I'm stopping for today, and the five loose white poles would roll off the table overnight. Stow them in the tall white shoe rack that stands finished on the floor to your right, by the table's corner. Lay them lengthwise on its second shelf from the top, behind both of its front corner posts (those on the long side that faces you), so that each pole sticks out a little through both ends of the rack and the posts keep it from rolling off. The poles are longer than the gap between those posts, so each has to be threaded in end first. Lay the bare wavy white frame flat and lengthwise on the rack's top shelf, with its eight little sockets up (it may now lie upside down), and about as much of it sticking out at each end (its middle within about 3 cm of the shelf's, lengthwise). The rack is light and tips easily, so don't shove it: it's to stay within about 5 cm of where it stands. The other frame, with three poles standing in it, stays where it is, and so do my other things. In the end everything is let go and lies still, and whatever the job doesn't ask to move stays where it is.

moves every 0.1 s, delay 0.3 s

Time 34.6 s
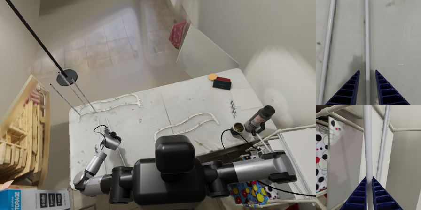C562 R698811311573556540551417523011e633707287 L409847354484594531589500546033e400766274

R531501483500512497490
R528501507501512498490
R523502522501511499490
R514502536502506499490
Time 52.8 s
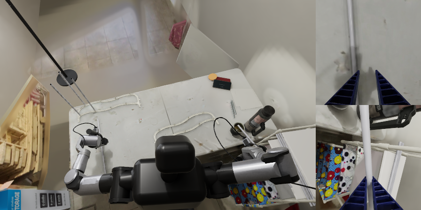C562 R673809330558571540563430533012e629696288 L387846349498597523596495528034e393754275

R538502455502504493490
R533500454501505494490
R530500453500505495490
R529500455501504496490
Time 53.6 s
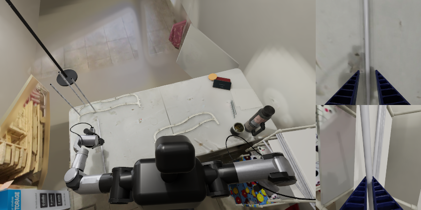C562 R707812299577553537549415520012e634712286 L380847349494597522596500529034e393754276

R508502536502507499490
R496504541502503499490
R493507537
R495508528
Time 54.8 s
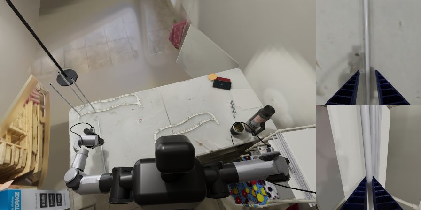C562 R714816313584550522549413510012e634719290 L380847349494597522596500529034e393754276

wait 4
R500500500500500500514 L500510499
R500500500500500500508 L500520498
R490499500500500500506 L501527497499499500494
R479497500 L500527499500499500494
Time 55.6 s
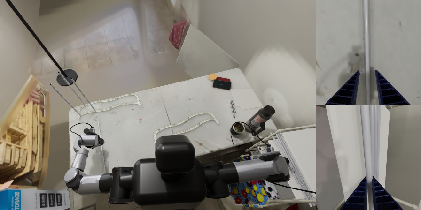C562 R714816313584550522549413510012e634719290 L380847349493597522596500528034e393754276

R462499502499499502500 L501522500500499500493
R451500504498498503500 L500516499
R444515512494494511506 L500509501
R444528518490491517506 L500506500
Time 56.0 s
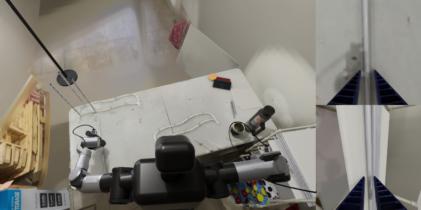C562 R709815313584550522549413510020e634717290 L380857348493597522596500529028e396760278

R444531523489489519509 L500504500
R444532524489488520506 L500503500
R442526525491488520506
R441521526493488520500
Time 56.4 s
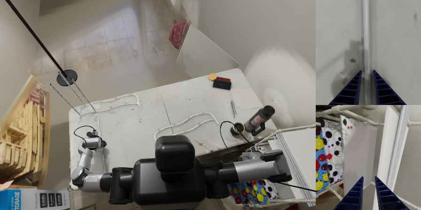C562 R683824318570568522562427528027e633713290 L380861349493597522596500529025e398762279

R439515526495487519500 L501500500500500500487
R438511526496487518500 L501500500500500500487
R437509525497488518500 L501500500500500500489
R437507527498488519500 L501500499500500500495
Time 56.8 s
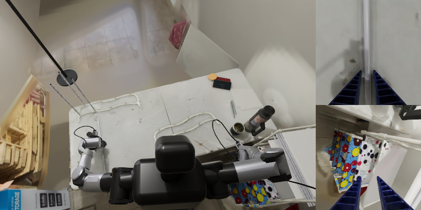C562 R662833326547586522572449547033e633711291 L380862349493597522596500530023e398762279

R437507526497488519500 L500500499
R437507526497488518500 L500500499
R454505521499492513500
R470503515500495509500
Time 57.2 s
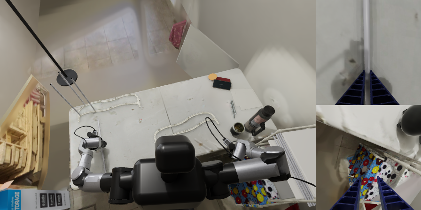C562 R636837334519596521572472563033e632711293 L380861349493597522596500529011e398762279

R487501506500497504500
R496500503
hold
hold
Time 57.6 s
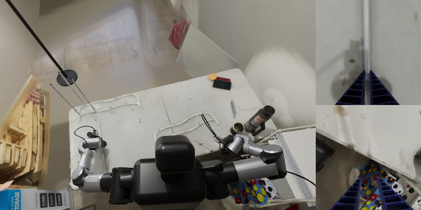C562 R619838340500598519568486572033e632714295 L380862349493597522596500529011e398762279

hold
L500499500
L500497500
L500496501
L500494502
L500496502
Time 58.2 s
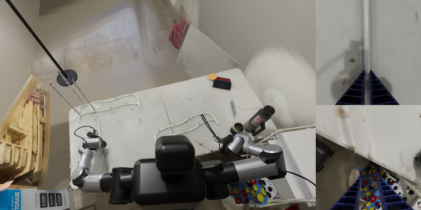C562 R618838341499598520568486572033e632714295 L380861348493597521596501530011e398762279

L500498502
hold
hold
hold
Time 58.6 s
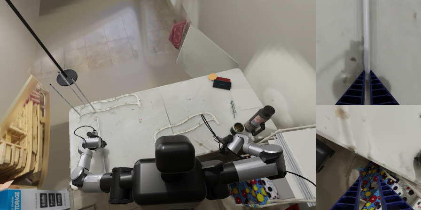C562 R618838341499598520568486572033e632714295 L380860348493597521596501529011e397761279

L502489502
L504479502
L515469505501501498500
L528465507501501497500
L548474512502502494500
L563487514503502491500
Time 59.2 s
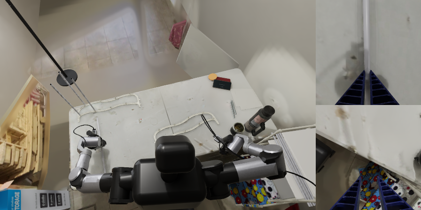C562 R618838341499598520568486572033e632714295 L382854349493597521595500530011e396759278

L570494514503502489500
L570495515503503490500
L569495515502502490500
L569495514502502490500e518524511
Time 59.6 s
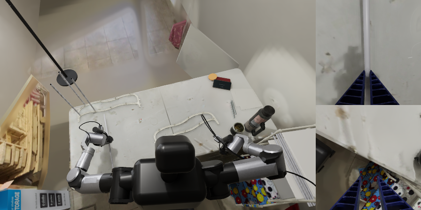C562 R618838341499598520568486572033e632714295 L402846354503597525595489529011e395758278

R487499507499502501500 L569495514503502490500e521526510
R475498514497504502500 L571494515503501489500
R454494527497506505500 L570494514503501489500
R444492533496508506500 L570495511504502488500
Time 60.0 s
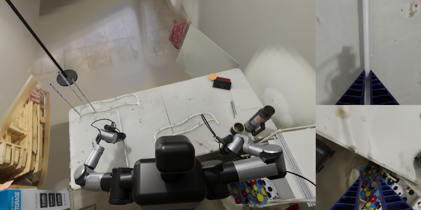C562 R618838340500598519568487572033e632715296 L430844361517594528593475527011e401766282

R439492537496508506500 L570495509504501487500
R441492537496508506500 L570496508503500487500
R441492536496509506500 L571496506504500486500
R441492536496509506500 L570496504504500486500
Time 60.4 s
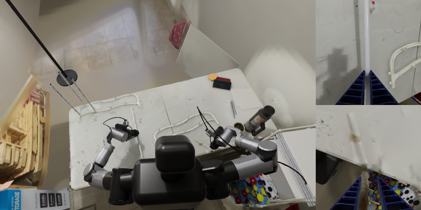C562 R599837348495599512576496565033e630723304 L458842367533588533588458524011e410775286

R440492536496508506500 L569498501503499485500e537524494
R441491536496509506500e466530535 L570498500504498484500e540523490
R441491535496509506500e462528534 L569499498504497482500
R440492534495509506500 L569500495504498482500
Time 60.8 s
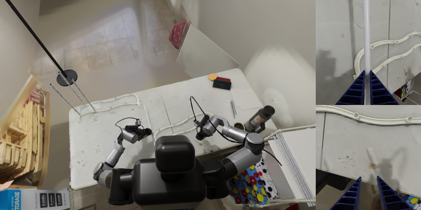C562 R574835360488599505584507554033e621735319 L487840371550578538577440521011e422783288

R442492534495509505500 L568500494503498483500
R443491534495510506500 L567500494503498483500
R458493526497507504500 L550501495503498487500
R472495518498505503500 L533503496501498492500
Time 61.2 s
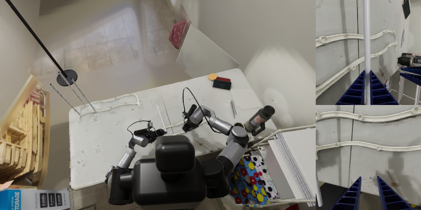C562 R549832372481598499589518542033e605745332 L516839372566560546559421518011e437791284

R488498508499502501500 L515502498500499496500e498498507
R496498503 L505501498e492497508
R499498501
R499499500
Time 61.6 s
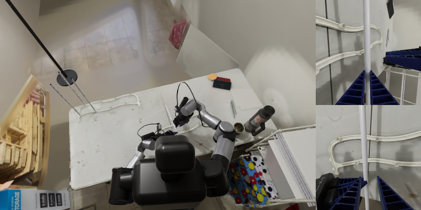C562 R533830381476597497591524533033e591748339 L534838372573546550544412516011e447793283

R499499500
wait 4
R497507500
R494515500
R493523499
R495526498
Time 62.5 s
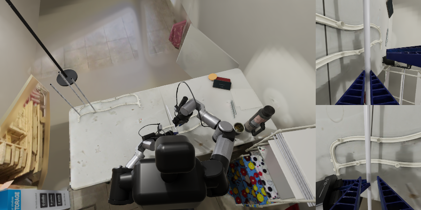C562 R533830381476597497591524533033e589748340 L535838371574546550544412516011e446792285

R497519498
R499512499
R500506500500500500467
R501504499499500500467
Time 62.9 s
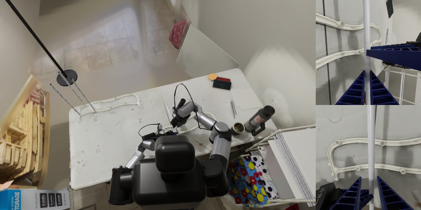C562 R529838381475597497591524533033e586751340 L535838371574546550544412516011e446792285

R501503499499500500481
R500502498500500500489
R500501499500500500489
R500501499500501500489
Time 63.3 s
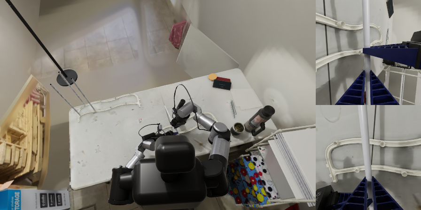C562 R529840381475597497591524533012e584752340 L535839371574546550544412516011e446792285

hold
hold
hold
hold
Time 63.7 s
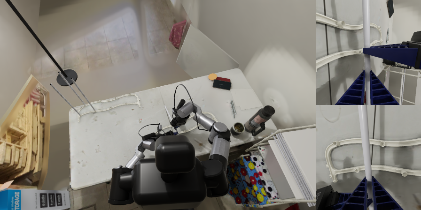C562 R529840381476597497591524533012e584752340 L535839371574546550544412516011e446792285

L501499501500500500524
L501499501500500500524
L500500500500500500515
L498502499
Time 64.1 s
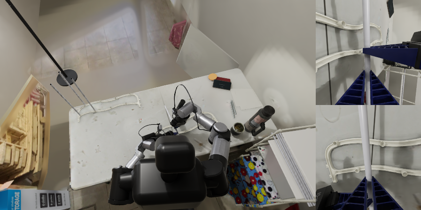C562 R529840381476597497591524533012e585752339 L535839371574546550544412516015e446792285

L498502499
L499502500
hold
R515496494501498498490 L490496494
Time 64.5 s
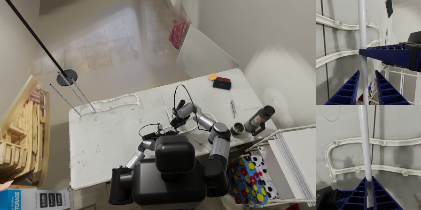C562 R529840381476597497591524533012e585753339 L535838371574545550544411515034e446792285

R529493488501497497490 L481489488
R549491479502496494490 L462485488501500505500
R559488472503495492490 L449482490502500509500e461491484
R564487469503494491490 L439486501504500514500e460488493
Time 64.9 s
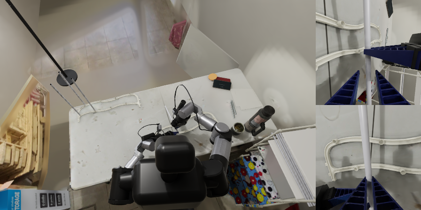C562 R533839380477597498591523534012e589751338 L532837370574546550544412516034e443792283

R563487469503493491490 L436492509504501519500
R563487469503494491490 L434494515504500521500
R563487469503494492490e538477463 L434494517505500522500
R563486470503495491490e534475460 L434495516505501522500
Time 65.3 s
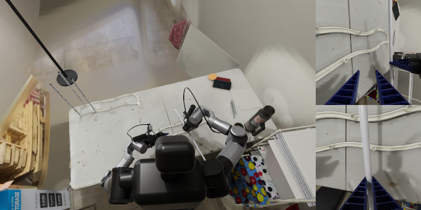C562 R557834371487599502590511541012e608744330 L510833367565557550559420514034e429789278

R563485472504496490490 L434494516505501521500
R563485472505497489490 L433495516505500522500e480485504
R563485471505498489490 L434496516505500522500e484486503
R563485470505498489490 L435496515504500521500
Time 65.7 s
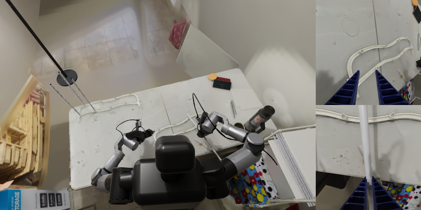C562 R585828360500600507588496548012e623733316 L482831372545572553581442510034e417782280

R564486470505499488490 L434496515504500521500
R564486469506501486490 L451497511503500516500
R564485469506502486490 L467498507502500511500
R563486468506502486490 L486499504501500505500
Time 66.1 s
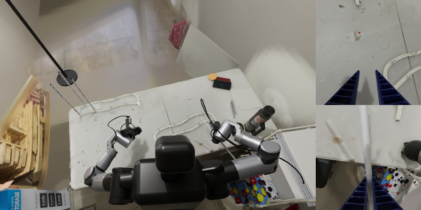C562 R611822351516597516584478549012e631716301 L454830377520580557595470508034e409775281

R565485469507502485490 L495501501
R564486468506502485490
R564487468506503485490
R565490469506503485490
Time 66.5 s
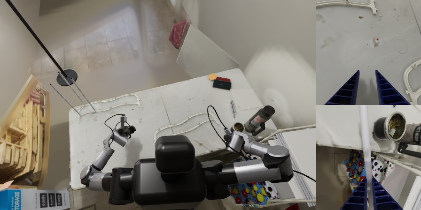C562 R639815342536589528579455543011e630700290 L443829379509580559598483507034e406772282

R566492469506503485490e500500501
R565497470506503485490e505512504
R563503470505502485490
R555505464504503487490
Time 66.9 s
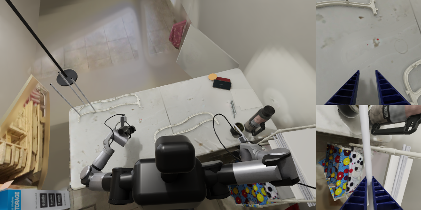C562 R665810332554576537568435533011e628695286 L442829379509580559598483507034e406772282

R548504458503504489490
R539503455502504492490
R534501453501505494490
R531500452500505495490
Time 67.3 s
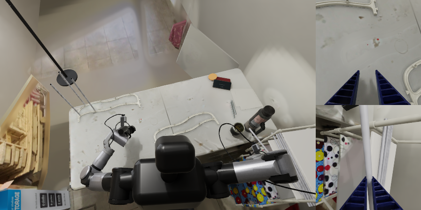C562 R691811319569559541555420522011e631703287 L442829379509580559598483507034e406772282

R529500453500504496490
R529500463500508496490
R530499475499512496490
R522501501500512497490
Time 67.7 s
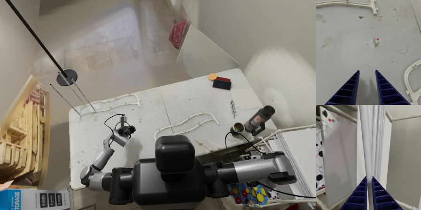C562 R703811304575554538552416517011e633709287 L442829379509580559598483507034e406772282

R515502520501512498490
R502504534502507500490
R494504540
R491506533
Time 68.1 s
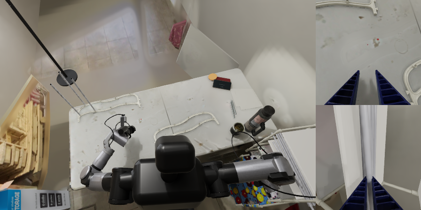C562 R714812296583550524550414510011e634713287 L442829379509580559598483507034e406772282

R492507527501501500490
R496506515
R499504510
R501501503
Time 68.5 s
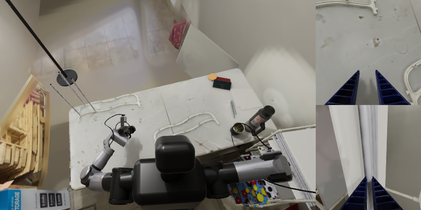C562 R711814309584551521550414507011e634715289 L442829379509580559598483507034e406772282

R501499502
R501498501
hold
hold
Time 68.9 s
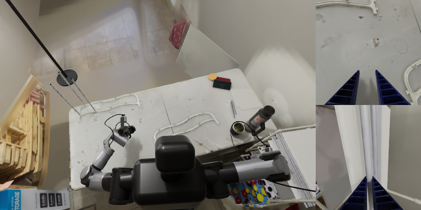C562 R710816312584551520551414506011e634717290 L442829379509580559598483507034e406772282

hold
hold
R500499501500500499514
R500500501500500500509
R499501500500500500506
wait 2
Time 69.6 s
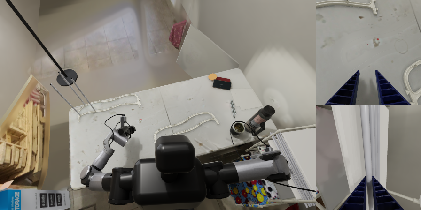C562 R711815312584550520550413506017e634717290 L442829379509580559598483507034e406772282

hold
R488499501
R477497501
R459504508497496505500
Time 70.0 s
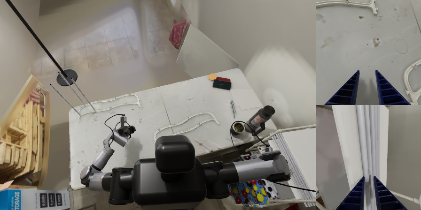C562 R711815312584550520550413506020e634717290 L442829379509580559598483507034e406772282

R446512514494493510500
R440526521490490517509
R441534526487487520509
R438529529490490522510
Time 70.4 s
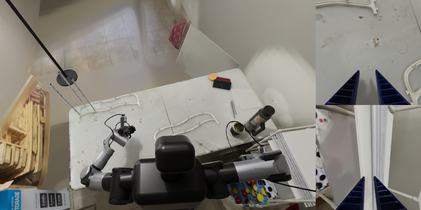C562 R698816313581554521553416511020e634714290 L442829379509580559598483507034e406772282

R436522529492495522505
R434510531497502521500
R432503532500508520500
R431497532501511520500
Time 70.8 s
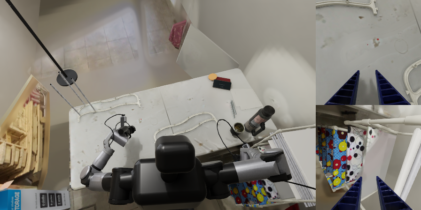C562 R673829321559578519571438534031e633712291 L442829379509580559598483507034e406772282

R432494532502513519500
R433495533503516517500
R434497534503518516500
R435501536503522514500
